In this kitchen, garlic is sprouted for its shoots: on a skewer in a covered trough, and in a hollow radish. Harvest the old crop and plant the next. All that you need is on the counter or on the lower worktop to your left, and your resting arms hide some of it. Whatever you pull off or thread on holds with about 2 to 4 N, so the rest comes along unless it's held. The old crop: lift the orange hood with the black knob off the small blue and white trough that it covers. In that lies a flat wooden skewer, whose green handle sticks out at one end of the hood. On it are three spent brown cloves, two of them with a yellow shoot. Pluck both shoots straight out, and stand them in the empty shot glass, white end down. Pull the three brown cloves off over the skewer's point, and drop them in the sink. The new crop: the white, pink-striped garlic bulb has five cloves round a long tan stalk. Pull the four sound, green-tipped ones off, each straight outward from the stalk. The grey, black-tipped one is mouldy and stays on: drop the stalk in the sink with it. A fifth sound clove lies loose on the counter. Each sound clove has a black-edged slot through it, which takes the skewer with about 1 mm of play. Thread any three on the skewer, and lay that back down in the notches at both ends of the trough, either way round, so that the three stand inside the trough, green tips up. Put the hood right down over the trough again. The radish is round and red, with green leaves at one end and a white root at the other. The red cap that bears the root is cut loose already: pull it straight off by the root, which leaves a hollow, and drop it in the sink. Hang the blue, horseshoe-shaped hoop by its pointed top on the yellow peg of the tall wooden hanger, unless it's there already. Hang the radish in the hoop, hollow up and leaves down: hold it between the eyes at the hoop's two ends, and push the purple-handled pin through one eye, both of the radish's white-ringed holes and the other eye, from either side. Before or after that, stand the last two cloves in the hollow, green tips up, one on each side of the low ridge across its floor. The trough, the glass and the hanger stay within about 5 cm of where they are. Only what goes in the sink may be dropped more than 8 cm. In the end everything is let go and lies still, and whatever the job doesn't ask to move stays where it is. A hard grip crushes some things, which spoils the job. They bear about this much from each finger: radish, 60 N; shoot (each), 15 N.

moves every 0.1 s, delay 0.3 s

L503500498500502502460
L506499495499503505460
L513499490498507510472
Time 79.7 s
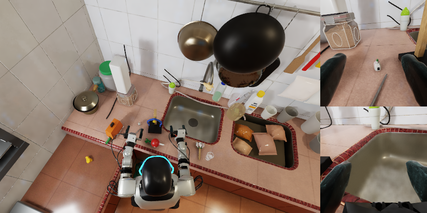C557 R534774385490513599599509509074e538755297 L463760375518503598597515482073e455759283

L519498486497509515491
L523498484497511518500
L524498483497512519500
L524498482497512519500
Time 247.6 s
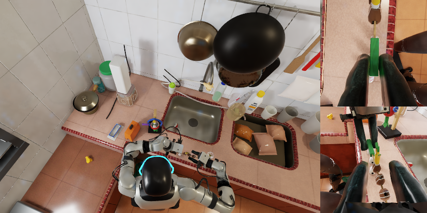C557 R548751326424537553552486584027e577718261 L529764335550587499470516406010e465724324

R497502502500499501500
R493503505
R491505506
R492506505
R492505505
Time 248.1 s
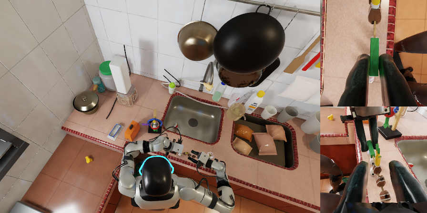C557 R547751326423536553551486585027e577719261 L529764335550587500470517406010e466724324

R493504505
R493503505
R494503504
R495502503
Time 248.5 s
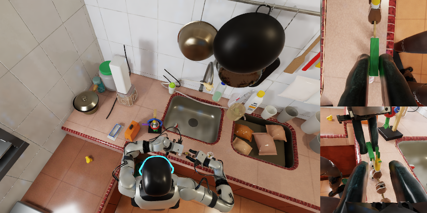C557 R544752328423536553552487585027e577720263 L529764335550587500470517406010e466724324

R495502503
R497501502
R498500501
hold
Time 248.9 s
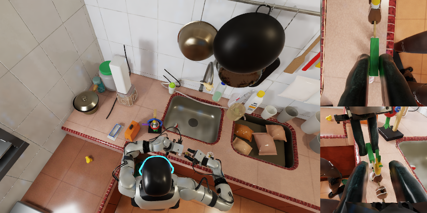C557 R542753329423536553552487585027e577721264 L529764335550587500470517406010e466724324

hold
R499500501500499499495
R499500501500499499495
R500500500500499499492
R500499500501499500492
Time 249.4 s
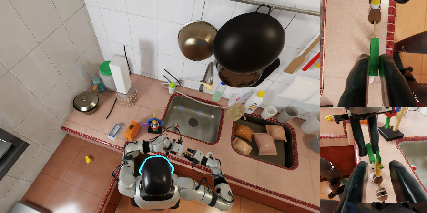C557 R542754330423536553552487585027e577721264 L529764335550587500470517406010e466724324

R500499500501499500492
R500499500501500500493
R501500500500500500494
R500500500
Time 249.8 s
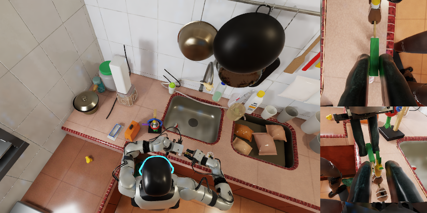C557 R542754330423537552551487585015e577721264 L529764335550587500470517406010e466724324

hold
hold
hold
hold
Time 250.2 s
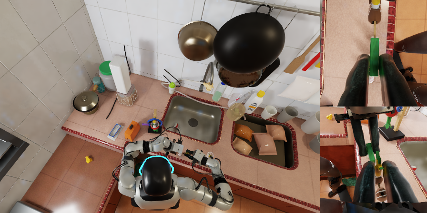C557 R542754330423537552551487585009e577721264 L529764335550587500470517406010e466724324

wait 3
R500498500
R500497499
R501493499
R501489498
R502485499500501500500
R504483499
R514482500498506501500
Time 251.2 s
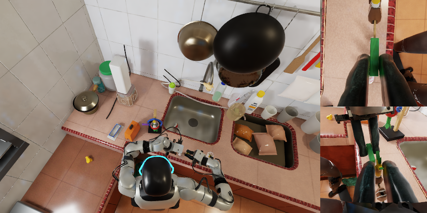C557 R542753329423537552551487585009e577720264 L530764334550586499470517406010e466724324

R524481501497510502500
R534485501496514502500
R540489502496515502500
R536494501496514502500
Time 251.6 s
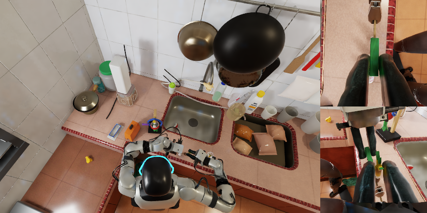C557 R545748328425537555555489583009e577716262 L529764335550587500470517406010e466724324

R537499500496513501500
R539503499496513501500
R542506499495513500500
R538505499496512500500
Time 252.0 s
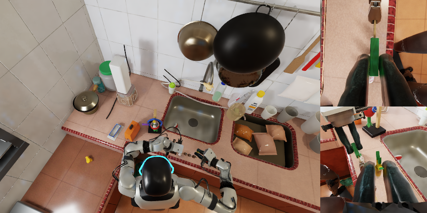C557 R557745329434539564567494574009e576714259 L529764335550587500470517406010e466724324

R533505499496510500500
R527505499496508501500
R522505498496507501500
R518504498497506500500
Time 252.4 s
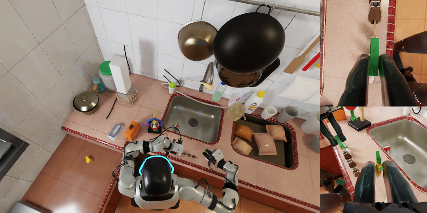C557 R570746329443542571577497564009e576714259 L529764335550587500470517406010e466724324

R514502499498504500500
R511501500498503500500
R510502499498503500500
R510502499498503500500
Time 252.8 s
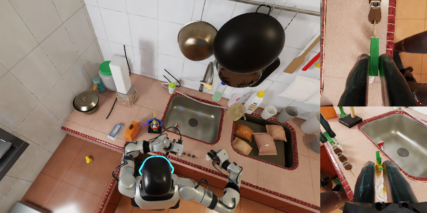C557 R576748329448543573581499558009e577715260 L529764335550587500470517406010e466724324

R510501499499503500500
R509501499498503500500
R508501499498503500500
R505501500
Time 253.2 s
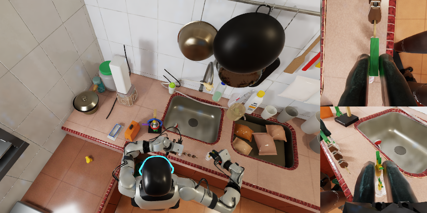C557 R580748329450544575583499556009e577715261 L529764335550587500470517406010e466724324

R503500500
R502500500
R502499500
R502500500
